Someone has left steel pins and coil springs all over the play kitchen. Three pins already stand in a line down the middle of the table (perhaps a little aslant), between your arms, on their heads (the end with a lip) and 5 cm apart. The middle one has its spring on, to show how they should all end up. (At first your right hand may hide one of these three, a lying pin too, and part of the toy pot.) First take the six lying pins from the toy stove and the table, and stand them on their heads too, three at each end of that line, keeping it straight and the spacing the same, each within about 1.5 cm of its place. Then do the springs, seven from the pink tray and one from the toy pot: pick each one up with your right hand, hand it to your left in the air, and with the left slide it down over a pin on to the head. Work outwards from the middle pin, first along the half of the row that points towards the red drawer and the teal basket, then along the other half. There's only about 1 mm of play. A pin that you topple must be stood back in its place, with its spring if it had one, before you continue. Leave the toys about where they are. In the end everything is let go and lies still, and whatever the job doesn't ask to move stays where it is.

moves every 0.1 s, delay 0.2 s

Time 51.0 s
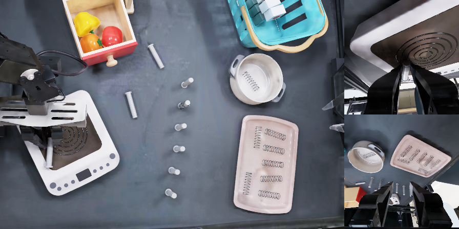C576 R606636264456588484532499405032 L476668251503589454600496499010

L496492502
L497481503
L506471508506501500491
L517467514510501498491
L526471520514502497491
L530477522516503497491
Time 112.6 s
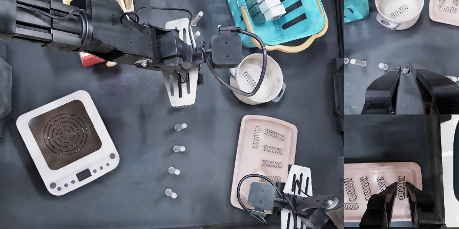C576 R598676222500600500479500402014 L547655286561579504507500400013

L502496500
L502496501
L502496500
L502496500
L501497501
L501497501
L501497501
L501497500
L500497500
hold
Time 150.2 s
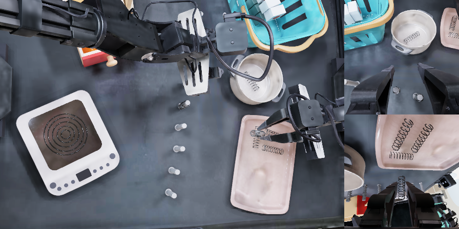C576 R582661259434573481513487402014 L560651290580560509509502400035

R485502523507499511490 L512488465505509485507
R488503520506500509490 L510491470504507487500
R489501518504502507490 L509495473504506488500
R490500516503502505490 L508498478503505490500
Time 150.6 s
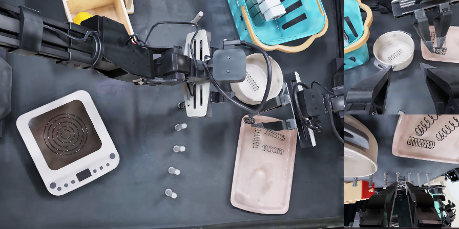C576 R576659266424563484516495401014 L564647279589545502499507400041

R490500515503503504490 L507498480503504491500
R490498511502502503490 L505501485503503494500
R491496507501501503490 L503504491502502496500
R490494505500501503490 L502505494
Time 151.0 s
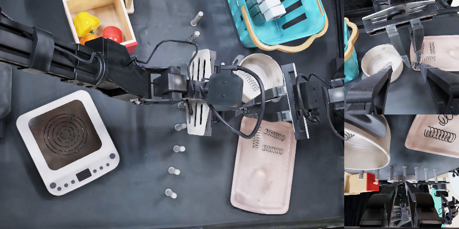C576 R573657269419558487515499401014 L567646272594535500495512401041

R490495505 L501504496
R492496504 L500503497
R494497504 L501500497
R494496502
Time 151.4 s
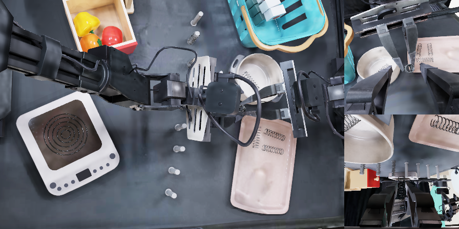C576 R570655270418556487515500401014 L567647270594534499495512401041

R493494503
R493494502
R495497503
R496499502
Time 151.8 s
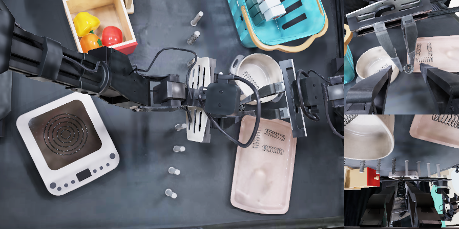C576 R569654270418556487515500401014 L567648270594534499495513401041

R497500503
R497499503
R497500503
R498500502
R498500501
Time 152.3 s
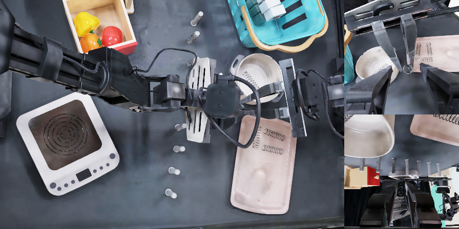C576 R568653270418556487515499401014 L567648270594534499494513401041

R499502501
R500502500
hold
hold
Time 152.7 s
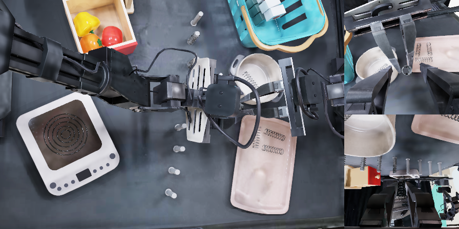C576 R568653271418556488514499401014 L567648270594534499494513401041

hold
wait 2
L500500501500500499460
L500499501501500499460
L500500500500500500473
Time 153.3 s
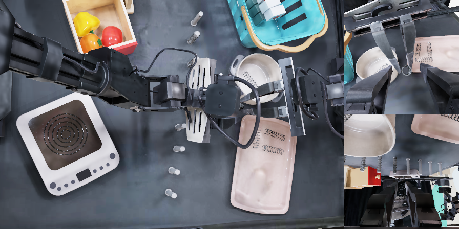C576 R568653271418556488514499401014 L568647270594534499494513401027

L499501501500500500488
L500501501500500500488
L500501501500500500488
R500500500500500501514
R500500500500500501511
R500500500500500501508
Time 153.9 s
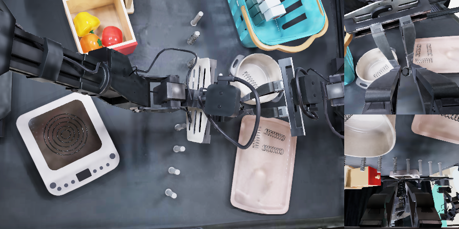C576 R568653271418556488514499401016 L568647270594533499494513401013

hold
R501502500
R501502501
R507500500497503496500 L494500506499499505490
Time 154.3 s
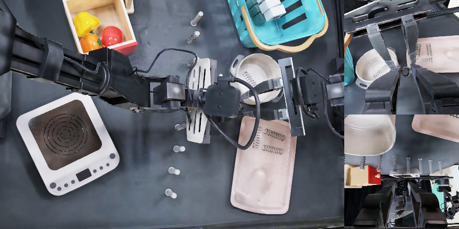C576 R568653271417555488514499401024 L568647270594533499494514401013

R511497500494504494500 L489501510498498510490
R517495496491506490500 L488495525496495512490
R520495493491506489500 L489493537496492513490
R517497493494504491500 L492493534497493510490
R516498489495502491500 L496491534497493508490
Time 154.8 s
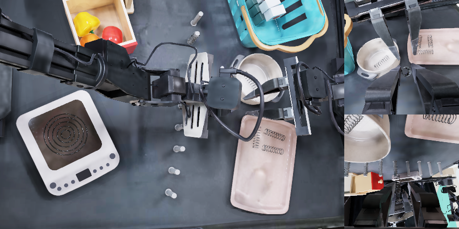C576 R573653270423563489505489401024 L563650276588547501497508400013

R517501487494501489500 L500488536497492507490
R518501483493501488500 L500487543498491508490
R511499486494501492500 L501488531499493505490
R512500486495501491500 L501487531499493505490
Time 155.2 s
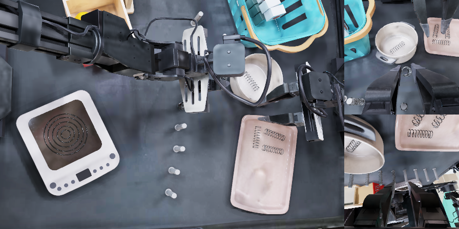C576 R580654267432573487501484401024 L561650288582558507506504400013

R514501484496501490500 L501487534498493506490
R518503481496501488500 L501486542497491507490
R513501485497500492500 L501487534497492504490
R513501486498499491500 L501488533497492504490
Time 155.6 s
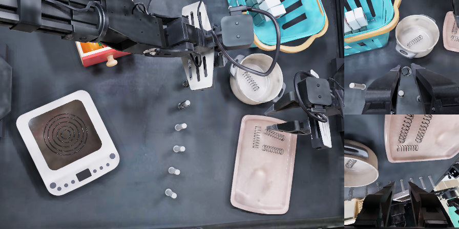C576 R586656262443580484496478403024 L559649300575565512514503401013

R516502484499500489500 L501489535497491506490
R519503480499500487500 L500491542497490508490
R513501485500499491500 L500493532499493505490
R513503487501499490505 L500496529499494505490
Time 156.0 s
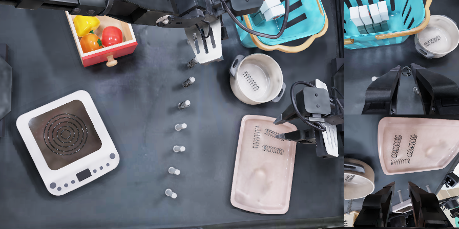C576 R593658257454587483492477403024 L558647312568572517525499403013

R514505486501500488505 L501497527499494504490
R516506484501499488500 L501497527498494504490
R511503488501499491500 L501496522499495503490
R508504491502500491500 L502498515499497502490
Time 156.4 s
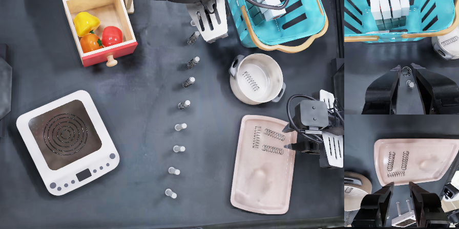C576 R599660253467593484490480403028 L557648321561576520531499405013

R507505492503501491500 L502500509500498501490
R506505492503501491500 L502500508500498501490
R505504493502501493500 L503499508
R503503495502500494500 L503497507
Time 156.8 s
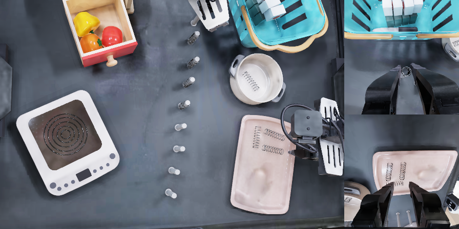C576 R602663251477597487487484402028 L556649324558579521535499406013

R501503495502501494500 L503496506
R500504496502502494500 L503494504
R501506496503502493500 L503494503
R500504497502502495500 L503495502
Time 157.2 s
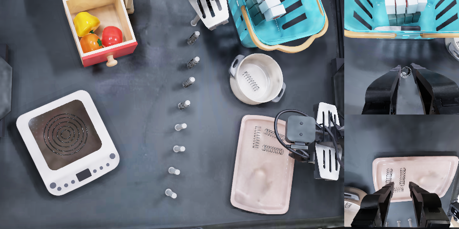C576 R604665250485598491484488402028 L556650325558579521535499406013

R499500498 L502495503
R498498498 L501497502
R498498498 L501497501
R498498498
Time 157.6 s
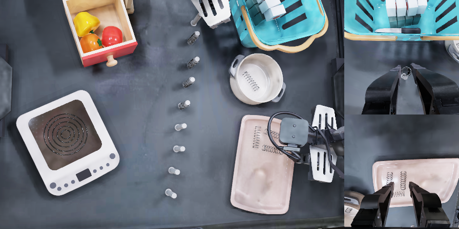C576 R604666250489599493482491402028 L557649326558578521536499407013

R498497498
R499498499
hold
hold
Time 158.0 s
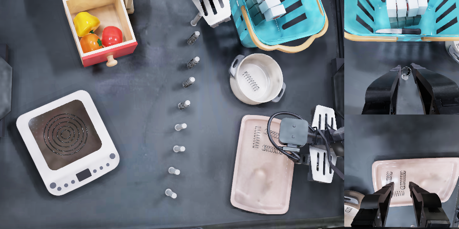C576 R604666249489599493481491402028 L557649326558578522535499406013

hold
R498505498502500497500 L497500499
R496510497504501493500 L495502497
R496513497505501491500 L492504495
R497514499505501490500 L489506494
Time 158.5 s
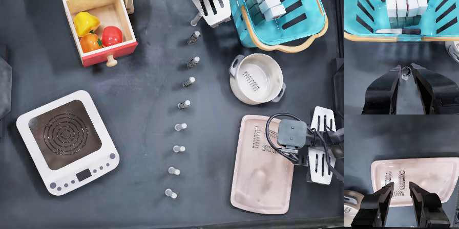C576 R603667248493600495481493402028 L557649326558578522535499406013

R498509500503501494500 L492505494
R499508501502501497500 L494504495
R500508501 L495506494
R500509501 L495505494
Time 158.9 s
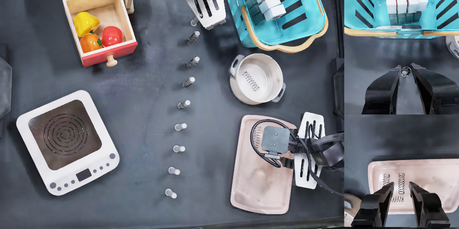C576 R602671248501600499479500402028 L555650325558578522535500406013

R500508500 L496506495
R501509501 L497506496
R503508502 L497506495
R503507503 L497507496
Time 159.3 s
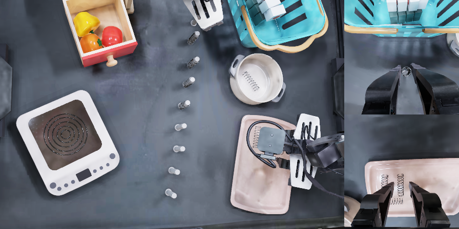C576 R601674247500600499479499402028 L555651325559578522536500407013

R504507503 L497508495
R504505503 L496508495
R504503503 L496508495
R505503503 L496507495
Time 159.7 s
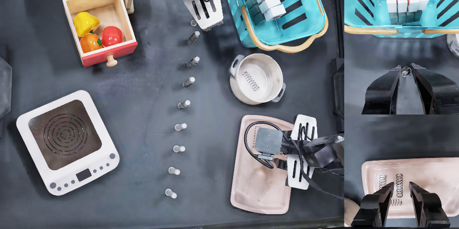C576 R601675247500600499479499402028 L555651325559577522536500407013

R505503504 L496508495
R506503504 L496508495
R504502503 L497505496
R502501501 L499504497
L499503497
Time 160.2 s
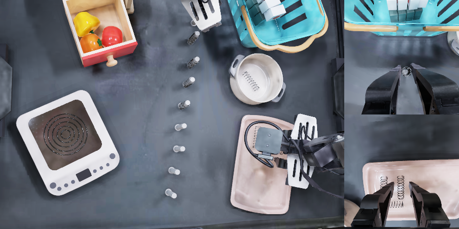C576 R602676248501600500479500402028 L554653325559578522536499407013

L500501497
hold
hold
hold
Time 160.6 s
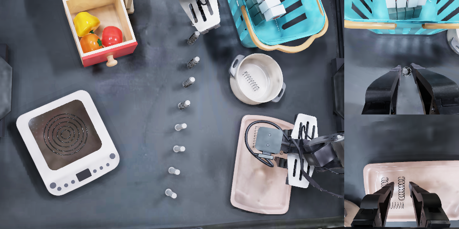C576 R602676248501600500479500402028 L554653324558578522536499407013

hold
R500500500499500500471 L501501501
R500500500500500500471 L501501500
R499499500500500500485 L501501500
R500499501500500500486
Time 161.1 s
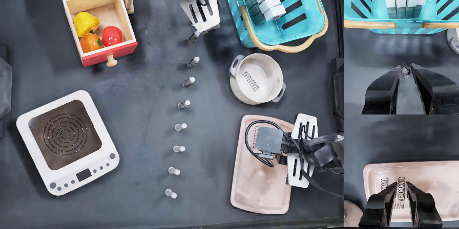C576 R602676248501600500479500402014 L554654324558578522536499407013

R499499501500500500486
R500499500500499500486
hold
hold
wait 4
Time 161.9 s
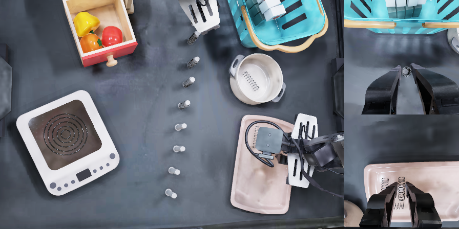C576 R603676248501600500480500402014 L554654324558578522536499407013

hold
L500503500499500501490
L500506499
L499505500
L499506500
L499506500500500502490
L499503501
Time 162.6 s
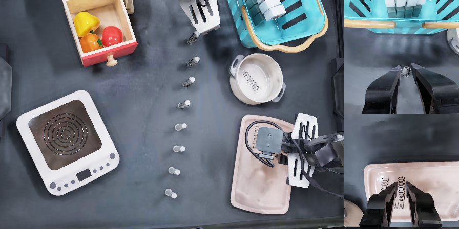C576 R603676248501600500480500402014 L554655324558579521536499407013

hold
hold
hold
hold
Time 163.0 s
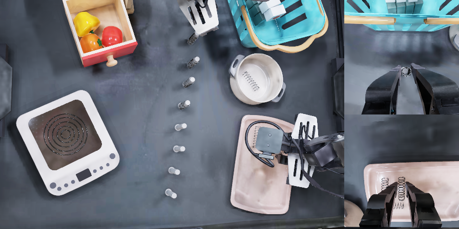C576 R603676248501600500480500402014 L553656324557580521536499407013

hold
L502498500
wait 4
L500503499
L499508500
L499514500
L497520498
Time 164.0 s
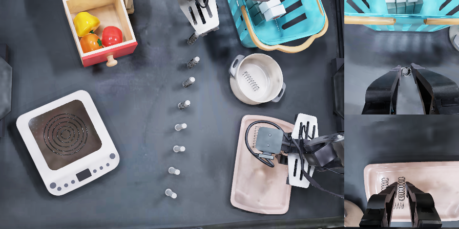C576 R603676248501600500480500402014 L554657324557579521536499407013

L495524498
L494525498500500500490
L495523498
L495520499
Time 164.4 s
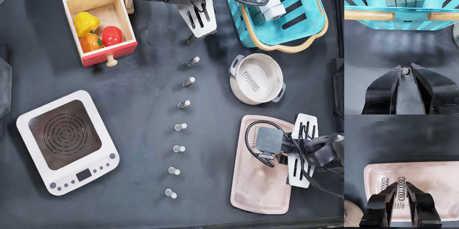C576 R603676248501600500480500402014 L554662324558579522536499407013

L495515499
L495511498
R499495499498499504490 L495508499500500501515
R498490499496497508490 L495505499500500501515
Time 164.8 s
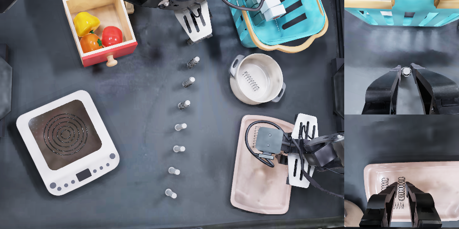C576 R603676248501600500480500402014 L554667324558578522536499407013

R500486501494494512490 L495505498499500501512
R502484503494493515490 L494506498
R497485507494494517490 L495493498
R493487511494494518490 L495482497500501500500
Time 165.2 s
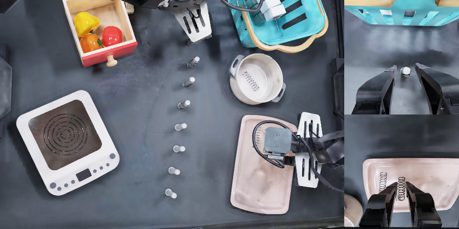C576 R601670247487599492487490401014 L555667324558578522536499407027

R487492518496496518490 L499468490502503497500
R483495521497497519490 L502461483503504493500
R482497521498498518490 L506466471503507491505
R483499522500498517490 L507476463503509491505
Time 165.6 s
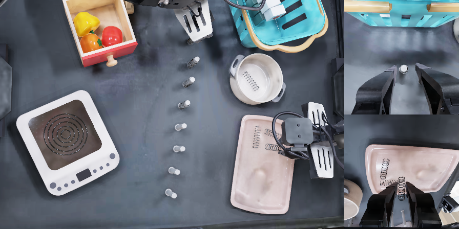C576 R595665251465592483498482402014 L554660321560577521534499406027

R486500518500499513490 L506483467502509492500
R488501516502499512490 L505486466503509491500
R488501517502499512490 L506487465503509489500
R488501517503498512490 L506488463503510489500
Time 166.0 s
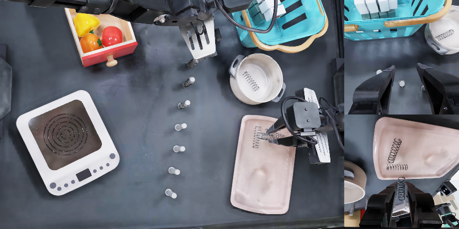C576 R588663257448583481505481402014 L557654310569570517524500403031

R487501518503499512490 L507488462504510488507
R487502518504499512490 L507487462503509487507
R488503517504498511490 L507488463503509487500
R488503518505498510490 L507488463504510487500
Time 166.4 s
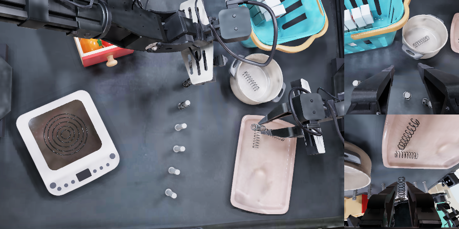C576 R582661261434573483511487401014 L561651296580559512513502401037

R487503518506498510490 L506489462504510487500
R489504516506499509490 L505491464504509488500
R490503515504500507490 L505496466504508489507
R491501513503501505490 L504500471504506491507
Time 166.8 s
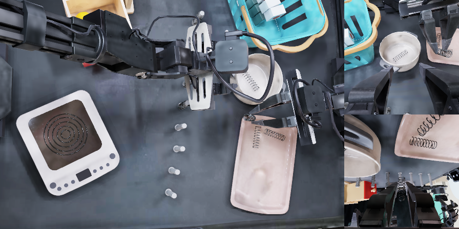C576 R576659267424563485515495401014 L565646282589545504501507400038

R492501512502502503490 L503502475503505492500
R494502508 L501503484502503495500
R493499506500502502490 L500506490502501497500
R492496505500501503490 L499508494502501499500
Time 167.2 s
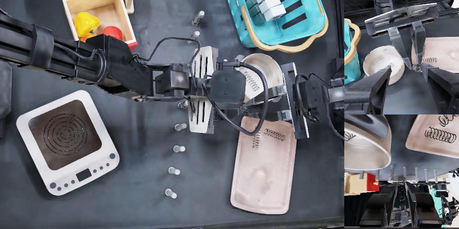C576 R573658270420559487515499401014 L568645273594535499495511401044

R493495503500501503490 L498509494502501499500
R494496503 L498508496
R496498503 L498506497
R496498502 L497505501
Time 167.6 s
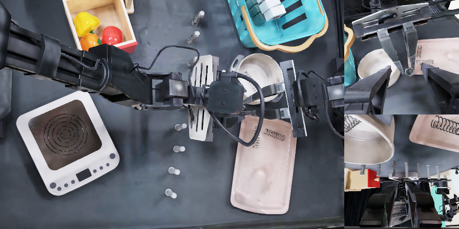C576 R570655270418555487515500401014 L568646270594533499494513401044

R496496502 L497505501
R495496502 L497504502
R496496502 L497504502
R497498502 L497504502
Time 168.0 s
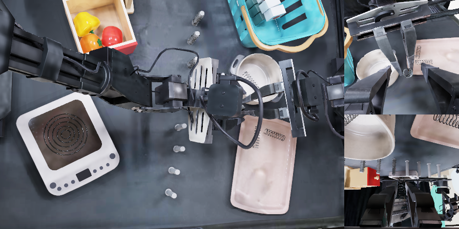C576 R569654270418556487515500401014 L568646270594533499494513401044

R499500502 L498503501
R499500502 L499502501
R499501502
R499501502
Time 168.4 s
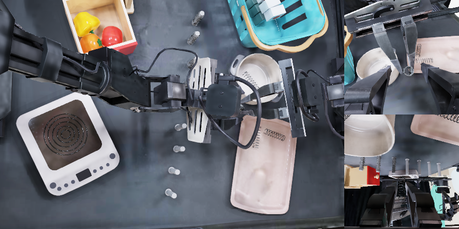C576 R568653270418556487515500401014 L568647270594534499495513401044

R500501502
R499500502
R500501502
hold
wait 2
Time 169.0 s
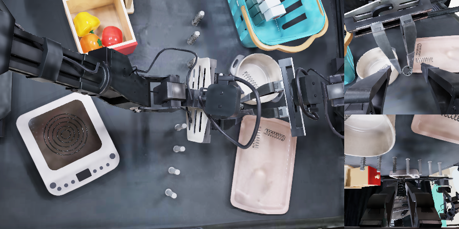C576 R568653271418556488514499401014 L568647270594534499495513401044

hold
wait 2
L500500501500500500460
L500500500500500500460
L500500500500500500470
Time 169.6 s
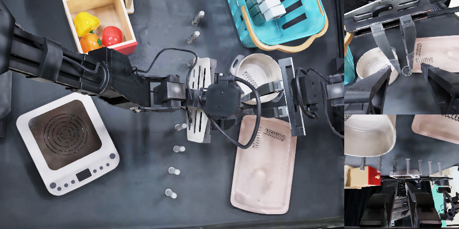C576 R568653271418556488514499401014 L568647270594534499495513401031

L500499500500500499488
L500500501500500500488
L500500500500500500488
R500500499500500501514
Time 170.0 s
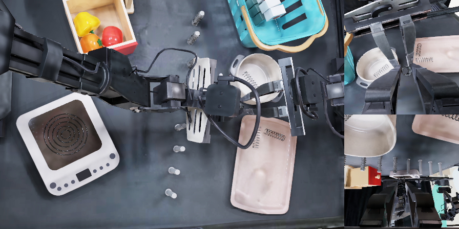C576 R568653271418556488514499401014 L568647270594533499495514401013

R500501499500500501511
R501501499500500500509
R501501499
R502501499
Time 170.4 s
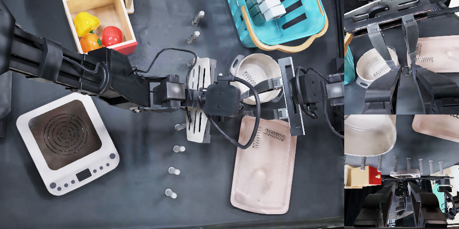C576 R568653271417555488513499401024 L568648270594534499495513401013

R502501499
R503499499497502499500 L496500499499501504490
R504498500493505498500 L492500498497501508490
R507497500488509496500 L487496496496501513490
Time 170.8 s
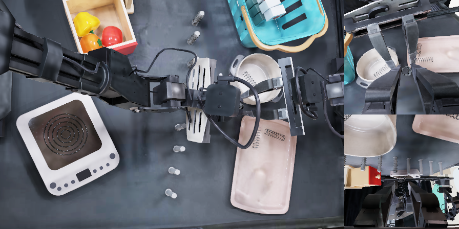C576 R568653271418556488513499401024 L567649270594535499494513401013

R508495500486510495500 L482493496496501516490
R509495500484512494500 L479489493496502518490
R509494499484512495500 L478486490497502519490
R509496498484512494500 L477485489499503519490
